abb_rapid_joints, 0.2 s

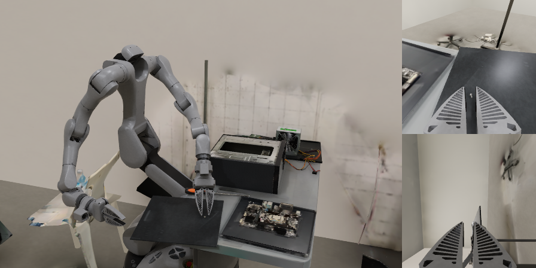R joints -127 1 43 -70 89 -33 59, 214 -532 37, 96 -27 0, 0 0 -100, 20. L joints 38 -10 72 -51 -33 33 -12, 515 -340 27, 27 -67 -69, -93 -37 0, 22. Camera 955 -1606 884, -32 88 -34, 94 34 0
T_ROB_R: MoveAbsJ [-126.5,0.8,43.3,-69.8,89.0,-33.0,59.1], vmax, fine, tool0;
T_ROB_R: g_MoveTo 20.3;
T_ROB_L: MoveAbsJ [38.0,-9.7,71.9,-50.7,-32.7,33.0,-12.1], vmax, fine, tool0;
T_ROB_L: g_MoveTo 21.6;

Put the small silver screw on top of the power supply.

T_ROB_R: g_MoveTo 20.9;
T_ROB_L: MoveAbsJ [38.1,-10.2,71.9,-49.2,-32.7,32.5,-12.7], vmax, fine, tool0;
T_ROB_L: g_MoveTo 18.5;
